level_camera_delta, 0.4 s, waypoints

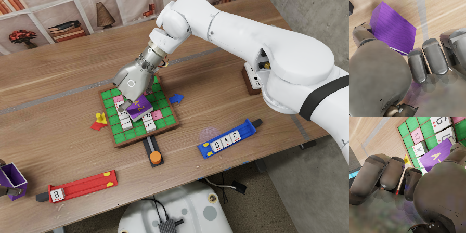R -135 663 400, -30 87 40, 80 0 60, 92, tips -77 -113 230, -74 -222 229, -30 -138 133, -6 -138 135, 8 -150 123. L -481 703 128, -6 99 -10, -73 3 69, 82, tips -77 119 221, -81 221 220, -35 150 122, -17 156 123, 5 158 114. Camera 783, 0 90 44, 100 0 0

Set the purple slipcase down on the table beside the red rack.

R500500500500500500503t500500500i500500500 L538495550474500523494i500500500
